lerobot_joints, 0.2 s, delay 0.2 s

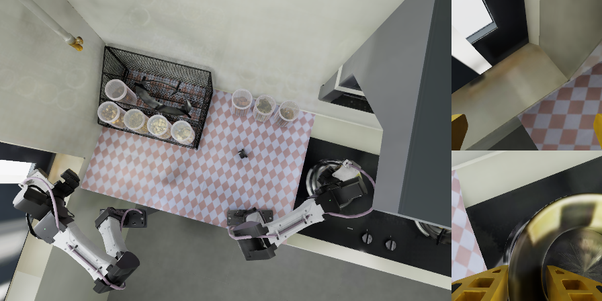R joints -65 78 65 -42 -13 -22, 184 -584 168, 45 -42 -79, -64 -77 4, 26. L joints 47 42 51 -55 2 8, 157 441 203, 50 49 -71, 64 -76 -7, 94. Camera 149 -195 1113, 13 2 -99, -1 -100 -2
{"right_j1.pos": -65.2, "right_j2.pos": 77.5, "right_j3.pos": 64.8, "right_j4.pos": -41.7, "right_j5.pos": -13.3, "right_j6.pos": -21.9, "right_grip.pos": 27, "left_j1.pos": 47.0, "left_j2.pos": 42.2, "left_j3.pos": 51.3, "left_j4.pos": -54.8, "left_j5.pos": 2.0, "left_j6.pos": 7.7, "left_grip.pos": 100}

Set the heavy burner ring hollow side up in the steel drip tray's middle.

{"right_j1.pos": -66.8, "right_j2.pos": 82.0, "right_j3.pos": 64.2, "right_j4.pos": -37.8, "right_j5.pos": -13.0, "right_j6.pos": -18.5, "right_grip.pos": 14, "left_j1.pos": 47.0, "left_j2.pos": 42.2, "left_j3.pos": 51.3, "left_j4.pos": -54.8, "left_j5.pos": 2.0, "left_j6.pos": 7.7, "left_grip.pos": 100}
